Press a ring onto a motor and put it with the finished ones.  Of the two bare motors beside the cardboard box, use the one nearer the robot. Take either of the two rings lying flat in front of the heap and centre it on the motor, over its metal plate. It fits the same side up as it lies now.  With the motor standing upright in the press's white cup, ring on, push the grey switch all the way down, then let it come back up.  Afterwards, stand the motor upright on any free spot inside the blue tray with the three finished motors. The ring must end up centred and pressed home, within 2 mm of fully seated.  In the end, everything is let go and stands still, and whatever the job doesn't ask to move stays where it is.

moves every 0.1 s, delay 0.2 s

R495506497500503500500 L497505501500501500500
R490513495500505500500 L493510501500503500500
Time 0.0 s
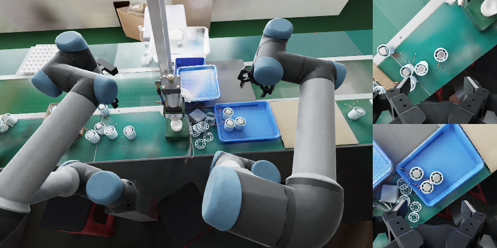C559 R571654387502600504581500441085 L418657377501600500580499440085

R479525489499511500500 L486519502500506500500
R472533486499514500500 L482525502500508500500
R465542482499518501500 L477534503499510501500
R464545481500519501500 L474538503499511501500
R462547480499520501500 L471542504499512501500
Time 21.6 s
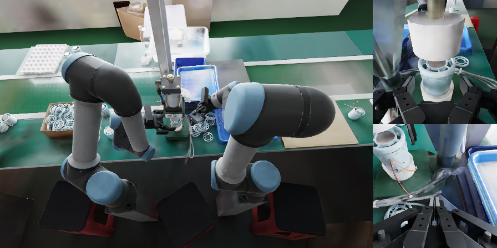C559 R511714400436577508511500599001 L481708382588542521523500403072

R500511499 L459488491
R500511499 L471490493500500501500
R500511499 L479493495
R500507499 L491497498
R500504498 L495498499
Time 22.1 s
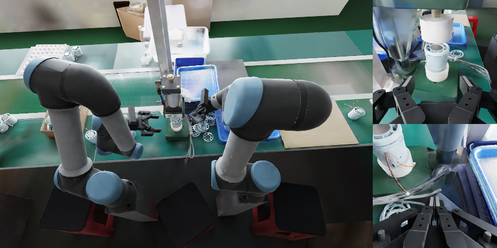C559 R511718401436577508511499599001 L465703378588543521523499403072

R500502498
R500502498
R500502498
R500502498
R499501499
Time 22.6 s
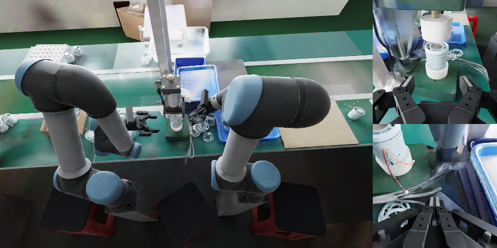C559 R511719401436577508511499599001 L464703378588543521523500403072

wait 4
R500501500
R500502500
R500502500
R500502500
R500502500
R500502499
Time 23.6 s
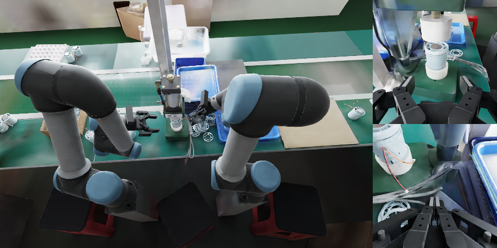C559 R511719400436577508512500599001 L464703378588542521523500403072

R500502499
hold
R500502500
hold
hold
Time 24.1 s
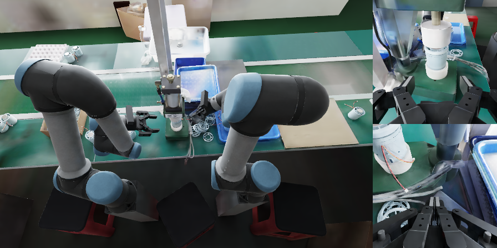C559 R511720400436577508511500599001 L464703378588542521523500403072

R500501499
R500502499
hold
hold
hold
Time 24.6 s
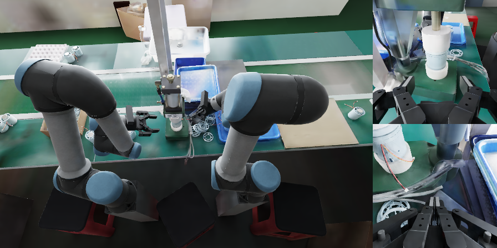C559 R511721400436577508511500599001 L464703378588542521523500403072

hold
hold
hold
R501490499500500501540
R502481499500500501540
R499475491501501507540
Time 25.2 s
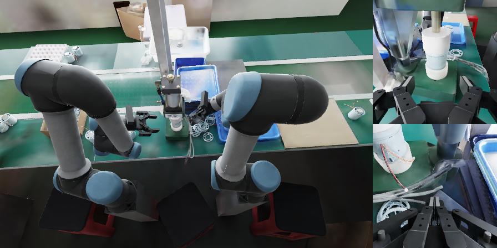C559 R511720400436577507511500599001 L464703378588542521523500403072

R495476483502501512540
R491480473503502519540
R490484470504502521535
R485488470504502522523
R480489472504502521510
